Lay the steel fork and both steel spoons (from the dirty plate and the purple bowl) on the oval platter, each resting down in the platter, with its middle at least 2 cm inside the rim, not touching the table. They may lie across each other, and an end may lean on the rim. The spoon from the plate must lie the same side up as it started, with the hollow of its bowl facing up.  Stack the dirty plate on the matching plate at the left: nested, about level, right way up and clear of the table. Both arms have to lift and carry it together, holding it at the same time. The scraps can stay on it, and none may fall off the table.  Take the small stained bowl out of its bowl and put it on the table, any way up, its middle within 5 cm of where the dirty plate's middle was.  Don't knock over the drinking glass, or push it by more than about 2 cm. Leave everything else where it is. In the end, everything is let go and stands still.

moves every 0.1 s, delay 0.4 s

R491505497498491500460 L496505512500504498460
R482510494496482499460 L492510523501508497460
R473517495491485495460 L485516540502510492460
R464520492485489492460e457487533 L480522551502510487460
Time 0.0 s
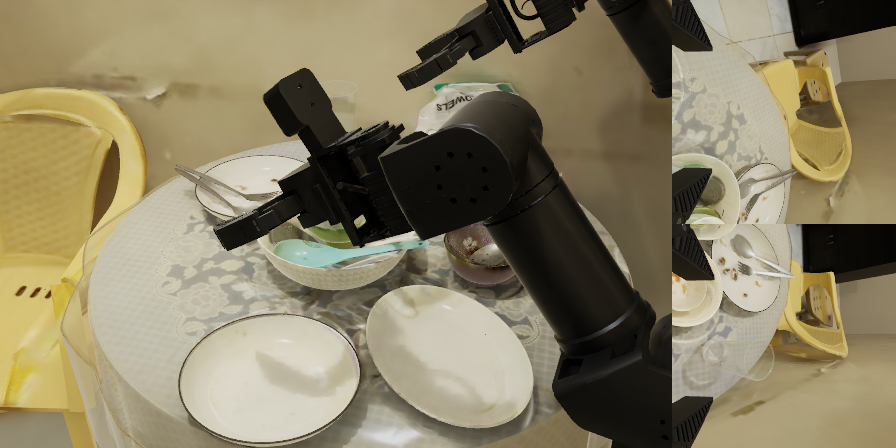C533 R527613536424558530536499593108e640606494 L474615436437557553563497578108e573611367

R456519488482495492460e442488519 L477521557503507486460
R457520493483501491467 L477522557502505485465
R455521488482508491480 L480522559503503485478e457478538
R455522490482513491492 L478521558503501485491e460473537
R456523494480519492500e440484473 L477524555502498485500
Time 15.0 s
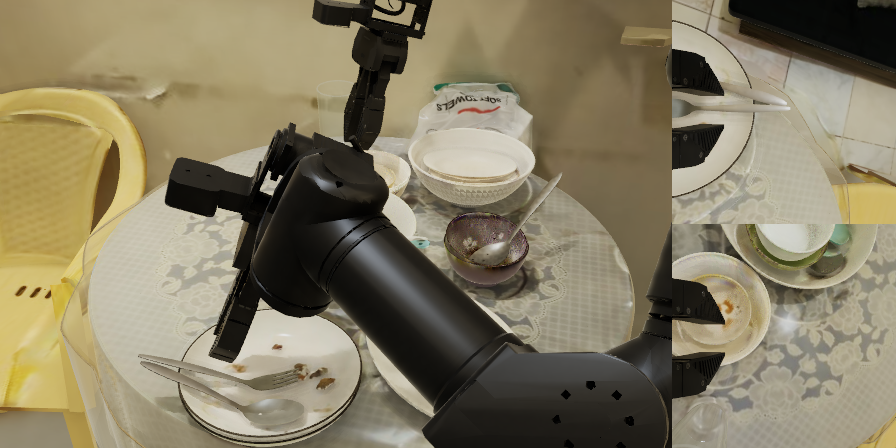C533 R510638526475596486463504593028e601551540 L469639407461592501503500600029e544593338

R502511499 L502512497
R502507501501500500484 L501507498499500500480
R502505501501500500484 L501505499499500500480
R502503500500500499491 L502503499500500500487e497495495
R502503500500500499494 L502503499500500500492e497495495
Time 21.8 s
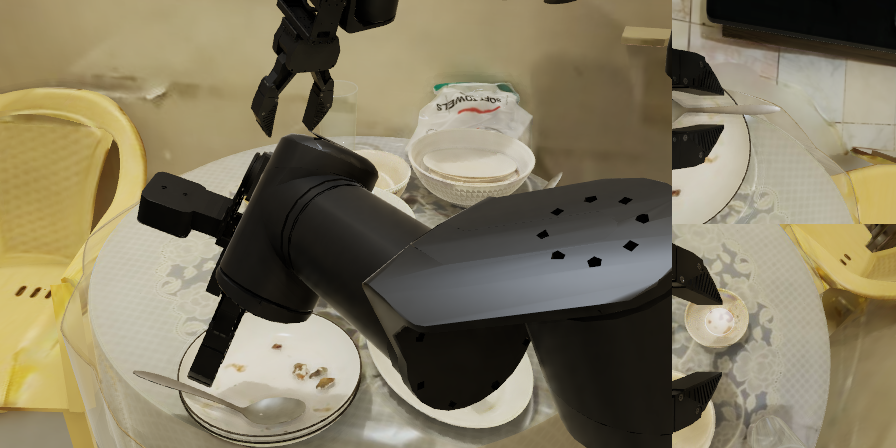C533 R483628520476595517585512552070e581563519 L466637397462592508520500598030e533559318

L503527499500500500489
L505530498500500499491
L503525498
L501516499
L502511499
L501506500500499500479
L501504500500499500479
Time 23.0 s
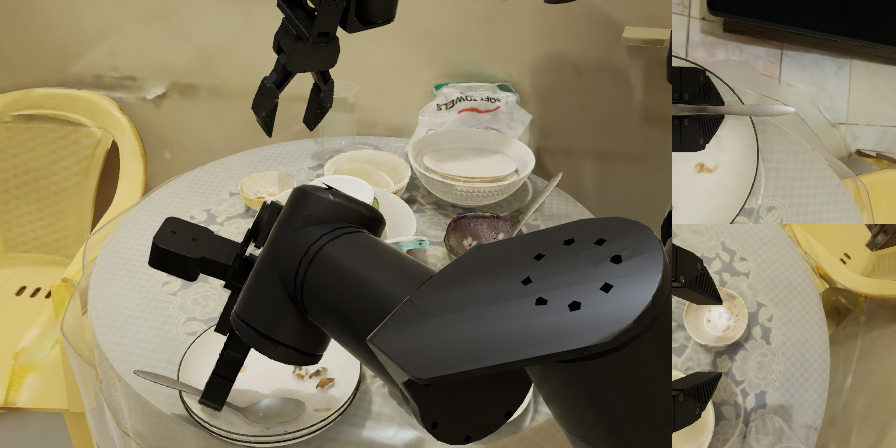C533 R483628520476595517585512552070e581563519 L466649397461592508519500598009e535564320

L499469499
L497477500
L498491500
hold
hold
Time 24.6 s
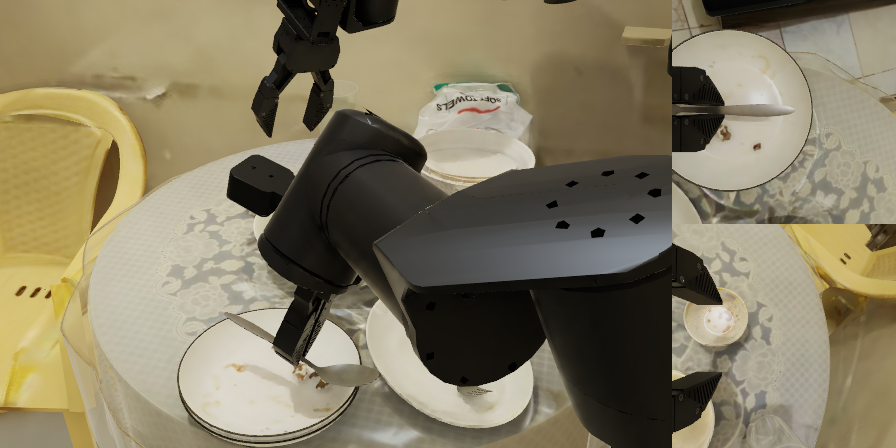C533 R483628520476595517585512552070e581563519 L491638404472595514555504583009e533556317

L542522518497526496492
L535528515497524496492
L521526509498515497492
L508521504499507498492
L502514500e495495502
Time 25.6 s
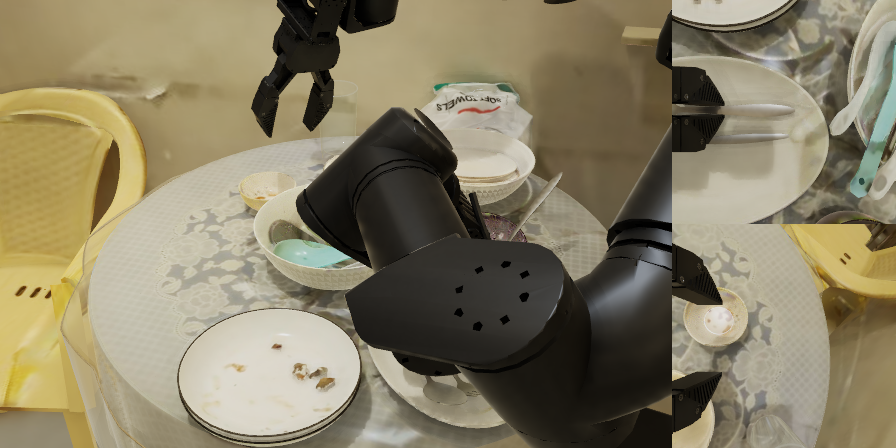C533 R483628520476595517585512552070e581563519 L524654417495599516596500529009e530575331

Le497496500
hold
hold
hold
L500492501
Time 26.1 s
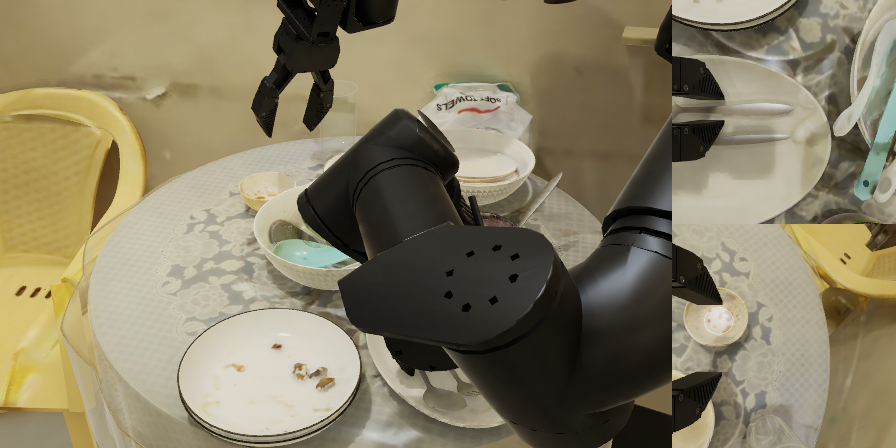C533 R483628520476595517585512552070e581563519 L524655417495599516596500528021e529573331

L502483502
L510479515504509499500
L518478527508518498500
L525478536511522497510e488495512
L527479537511523497510e486492513
L529481536510523497508
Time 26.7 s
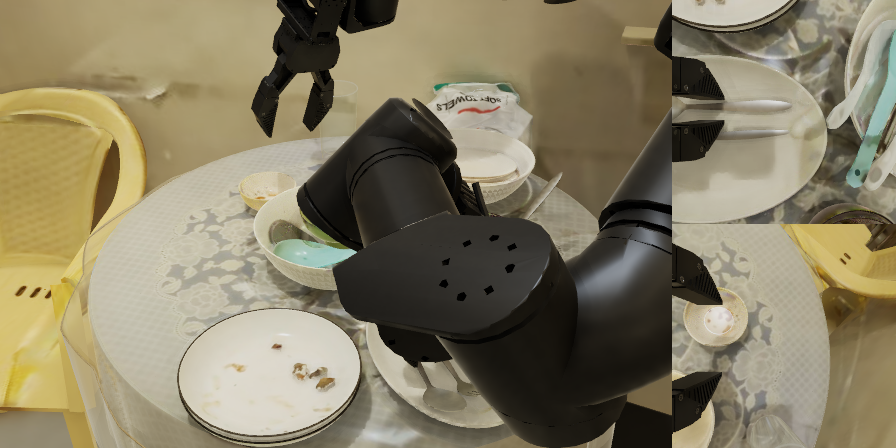C533 R483628520476595517585512552070e581563519 L526651418496598517597499526021e527571332

L531482538510523497500
L532483538511523497500
L532484537511524497500
L533485536510524496500
L532486536510524496500
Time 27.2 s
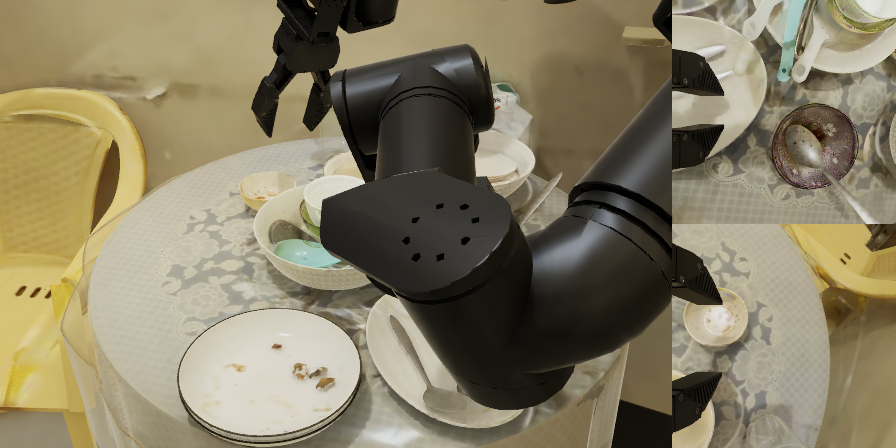C533 R483628520476595517585512552070e581563519 L537642433510594531599492491030e523570338

L530487536510523497500
L530488535509522497500
L530488536509522497500
L528489537510523497500
L523492531507516498500
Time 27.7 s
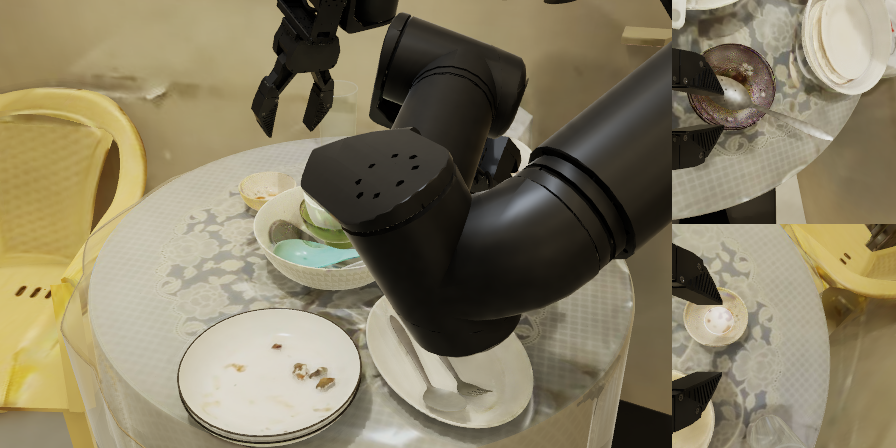C533 R483628520476595517585512552070e581563519 L555633455534585541583493445031e516569350

L518495525503509499500
L510497514501504499500
L502499505e503505505
L499501501e503505499
hold
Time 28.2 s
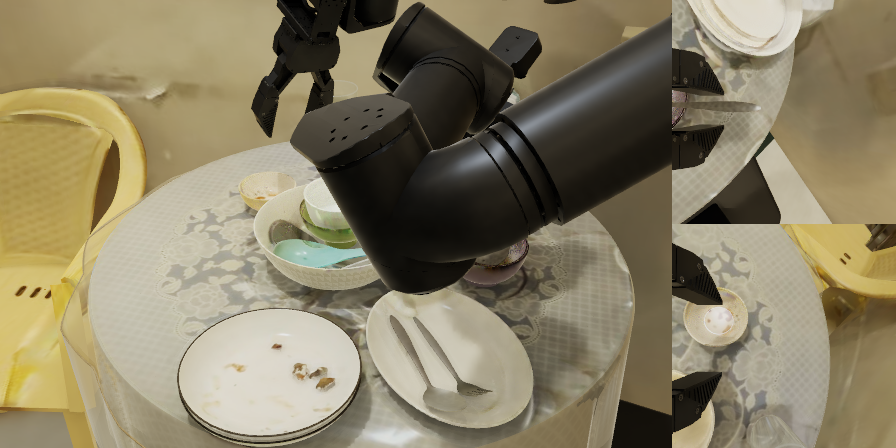C533 R483628520476595517585512552070e581563519 L570627471553576537558500419031e513570367

hold
hold
hold
hold
hold
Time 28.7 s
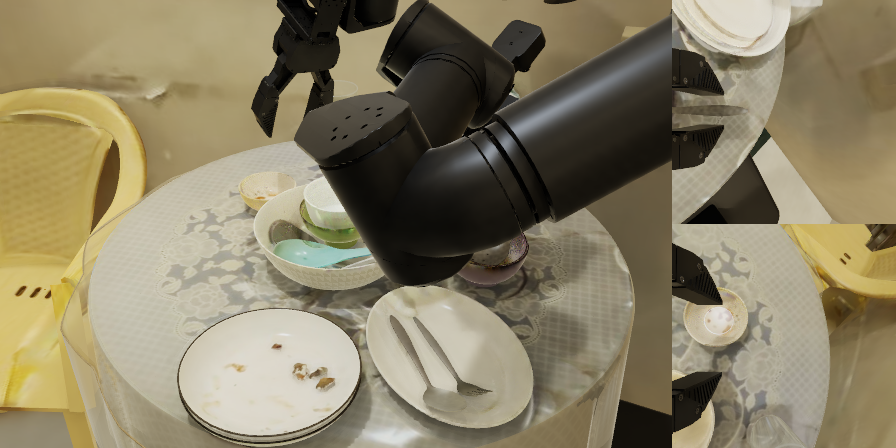C533 R483628520476595517585512552070e581563519 L571626474554576537557500418031e513572370

L500513500500500500492
L500526500500500500492
L502528498500499500494
L502523499
L501515499
L500511499
L500505500500500500475
L501503500500500499475
L501501500500500500483
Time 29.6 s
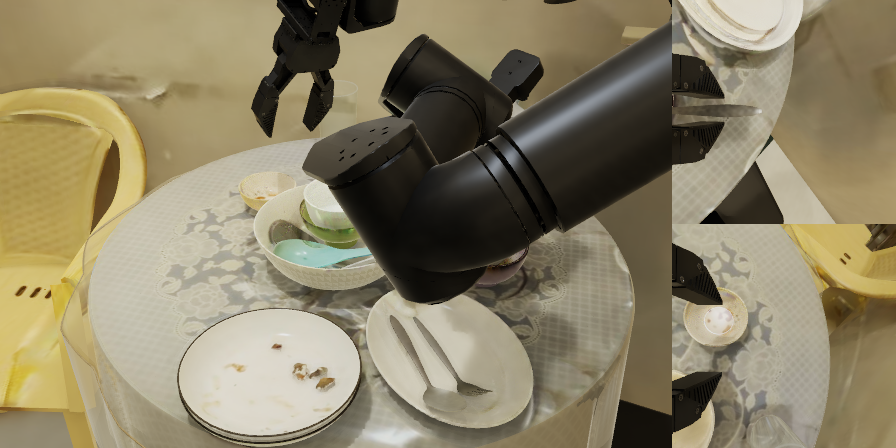C533 R483628520476595517585512552070e581563519 L572636474553576538557501418024e515575370

L501501500500500500492
L500494500500500500492
L500487500500500500492
L500472500
L499463500
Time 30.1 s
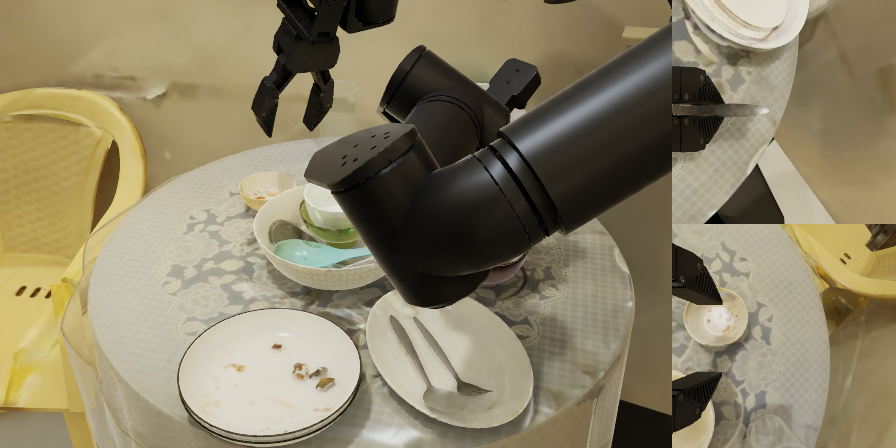C533 R483628520476595517585512552070e581563519 L571638474553576538557500418009e516576370

L498475501
L498491501e501501500
Le502504499
hold
hold
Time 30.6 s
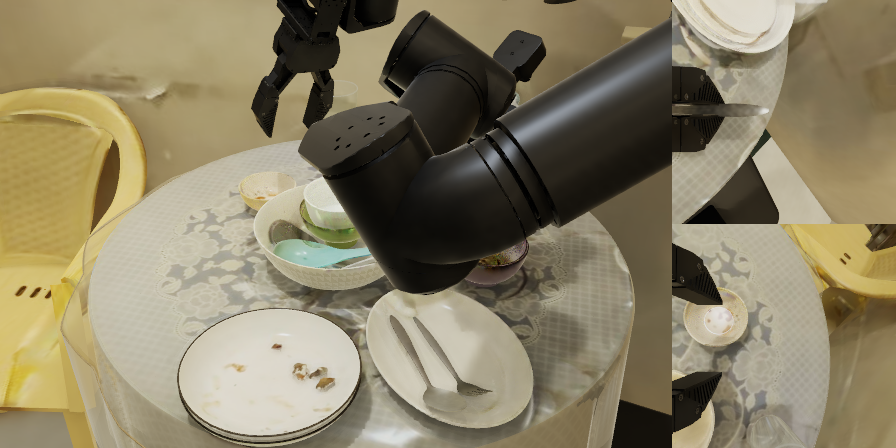C533 R483628520476595517585512552070e581563519 L572628474554576537557500418009e514573370

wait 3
L493500490498496500492
L485499481496492501492
L480501474494484502492
L479503471492479503492
L479506469490478503492
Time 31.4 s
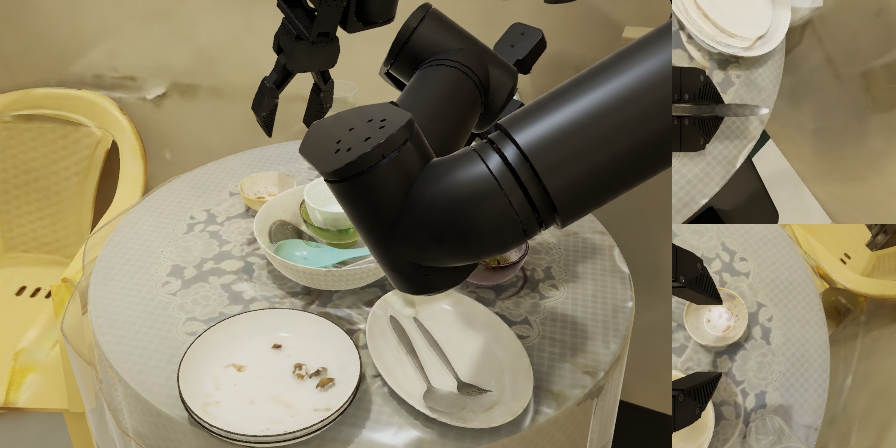C533 R483628520476595517585512552070e581563519 L571627473553576538558500419009e514573369

L479506471490477503492
L478508471490476503492
L478509471491477503492
L479510473491477503492
L480512473491476502492
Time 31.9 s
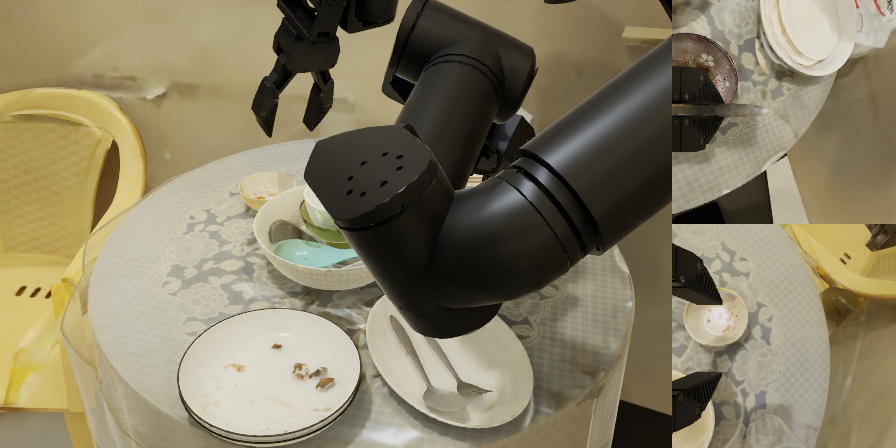C533 R483628520476595517585512552070e581563519 L560630459536584540582492443009e517574357

L472516471489473503492
L470521465487470503492e498484476
L471526464486468503492e497478472
L471531463485469504492e499482475
L483534472487475503492
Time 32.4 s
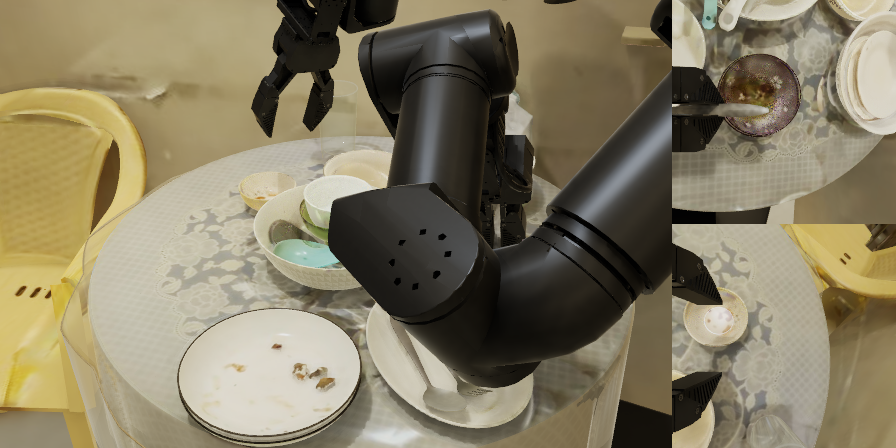C533 R483628520476595517585512552070e581563519 L551635446517591537597491478009e523581351

L491533482489478502492
L498528488493486500492
L502521495497494500492
L502512499
L502507500
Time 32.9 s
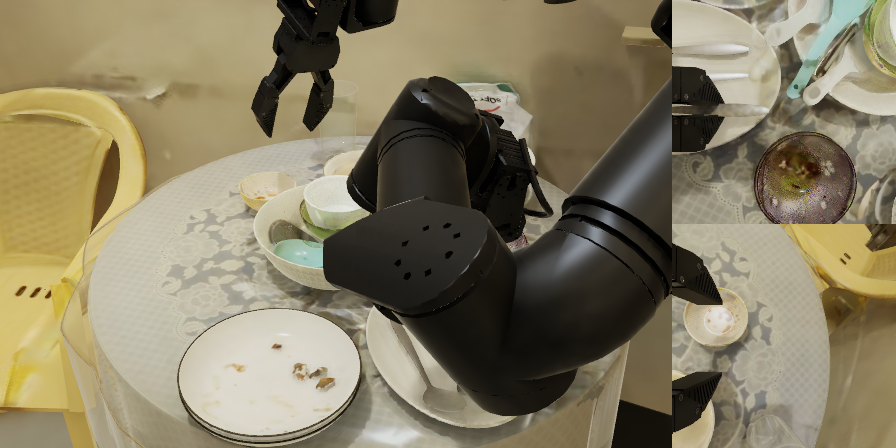C533 R483628520476595517585512552070e581563519 L538647432496598520596498528009e524576342

L500504501500500499515
L501503501500500499515
L500501500499500500512
L501501500499500500505
hold
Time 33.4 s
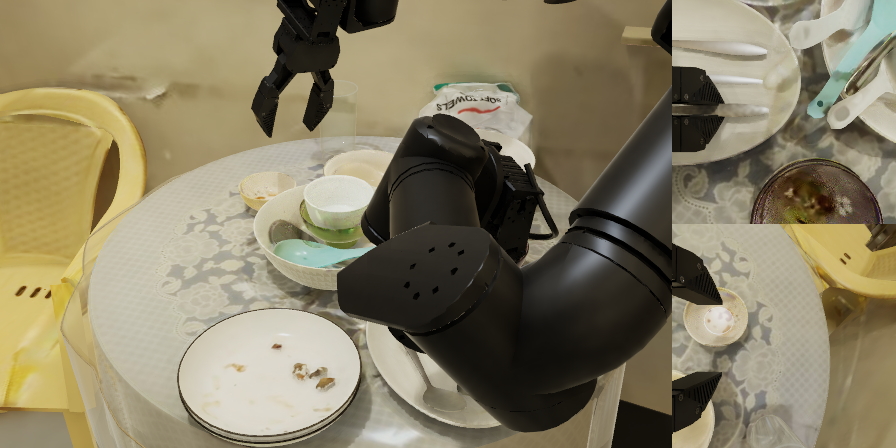C533 R483628520476595517585512552070e581563519 L538655430494599516593500537009e526579341

hold
hold
L499492501
L499484501
L498474501501500501540
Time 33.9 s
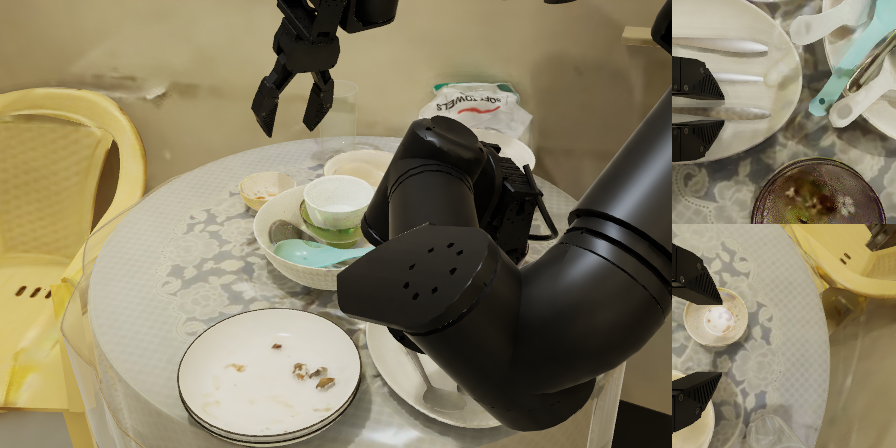C533 R483628520476595517585512552070e581563519 L539656430494599515593500537021e526579342

L497467500501500501540
L497465501501500501539
L497467502501500501521
L497475501500500501510e487480500
L497484501e488480500
L499493499
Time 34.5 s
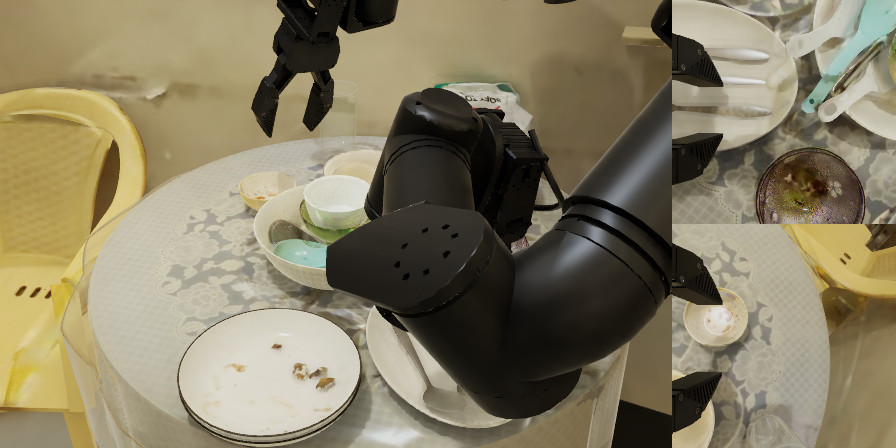C533 R483628520476595517585512552070e581563519 L539645430495599515593500536054e524576342

L500497499
hold
hold
hold
hold
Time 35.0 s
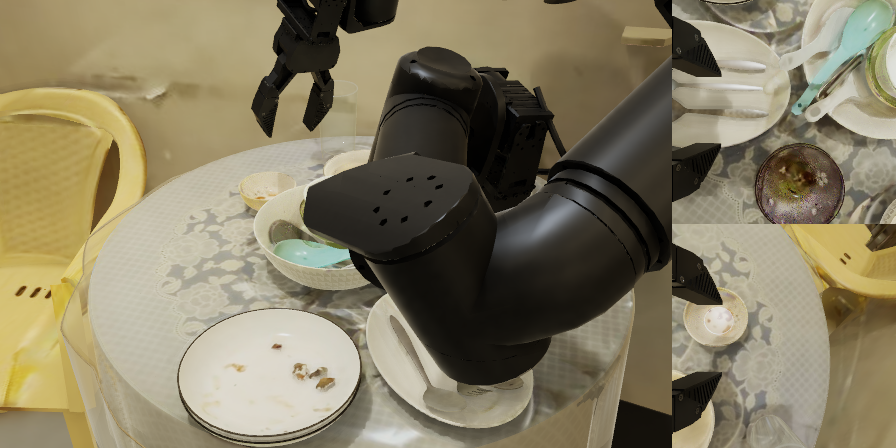C533 R483628520476595517585512552070e581563519 L538636430494599515593501536069e519569342

hold
hold
hold
hold
hold
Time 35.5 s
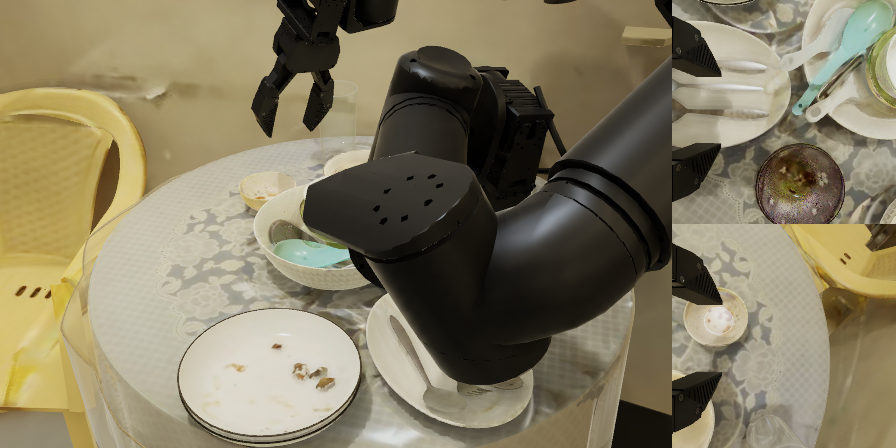C533 R483628520476595517585512552070e581563519 L538635430494599515593501536069e519569342

hold
hold
hold
hold
hold
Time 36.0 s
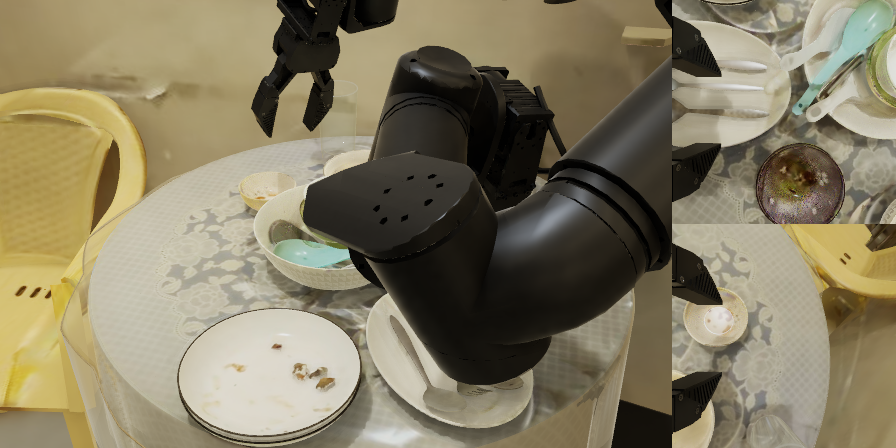C533 R483628520476595517585512552070e581563519 L538635430494599515593500536069e519569342

done
